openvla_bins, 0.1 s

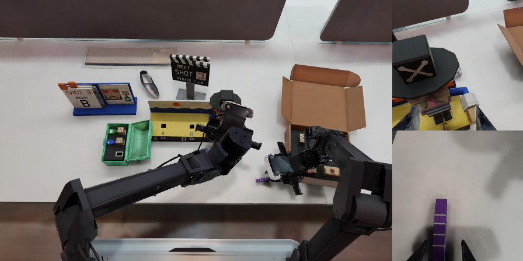R 244 150 883, -59 46 66, -19 -88 44, 27. L 102 -27 749, 27 -57 77, 95 31 -11, 42. Camera 876, 1 -46 -89

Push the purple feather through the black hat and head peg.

131 122 120 132 130 141 196 133 140 131 123 133 149 86
